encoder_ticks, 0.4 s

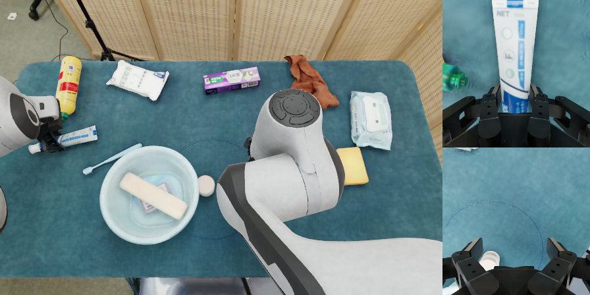R joints 13 -4 7 -142 1 138 31, 437 -89 174, 0 0 -100, -83 -55 0, 85. L joints 15 34 13 -114 -13 146 58, 533 535 24, 0 0 -100, -92 -39 0, 37. Camera 241 -8 833, 36 4 -93, 9 -100 0
2195,2004,2130,431,2056,3619,2404,85,2217,2431,2192,748,1902,3713,2713,37

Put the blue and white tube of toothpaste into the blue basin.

2195,2004,2130,431,2056,3619,2404,85,2163,2285,2219,649,1948,3673,2640,0
